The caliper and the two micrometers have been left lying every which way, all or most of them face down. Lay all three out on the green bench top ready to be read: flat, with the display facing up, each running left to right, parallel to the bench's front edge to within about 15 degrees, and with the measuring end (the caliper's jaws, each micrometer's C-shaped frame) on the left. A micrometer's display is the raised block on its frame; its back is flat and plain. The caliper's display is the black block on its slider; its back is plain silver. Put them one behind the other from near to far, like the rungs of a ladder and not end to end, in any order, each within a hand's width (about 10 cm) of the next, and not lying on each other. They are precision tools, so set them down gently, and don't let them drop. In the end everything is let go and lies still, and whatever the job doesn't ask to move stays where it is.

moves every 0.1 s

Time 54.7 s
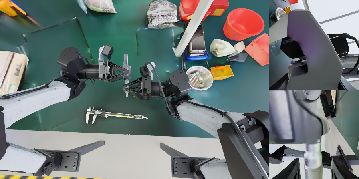C573 R482612286400501503501600499038 L486607302600505498504404472052

R501499500501501500492
R500499500
R500499499
hold
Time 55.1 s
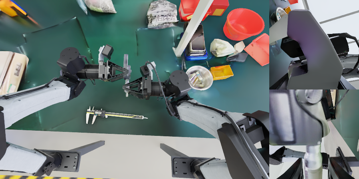C573 R482612287400501503501600500032 L486607302600505498504404472052

hold
R500500499500499500467
R501499499500499500467
R500500498500499500482
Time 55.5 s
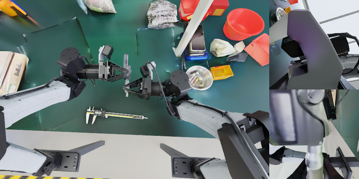C573 R482611287400501503501600500019 L486607302600505498504404472052

R500500498500499500482
R500500499500499500482
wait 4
L500500500500500500524
L500500500500500500524
L500500500500500500520
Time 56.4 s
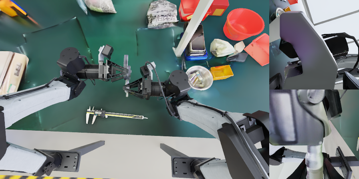C573 R482612287400502503502600499019 L486607302600505498504404471075

R500498500
R500498500
R500498500
R500498500 L492500501499498500500
L483500501500496500500
R500502503503503498490 L471501501501492501500
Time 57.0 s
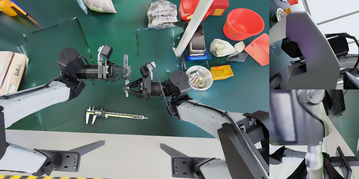C573 R482612286400502503502600499019 L485607302600505500505404472075

R500506506506506495490 L460501503501488502500
R499510510512510491490 L456500505506485504511
R499506513520512488490 L457502507509483506511
R499502514526511486490 L461507510513482509505
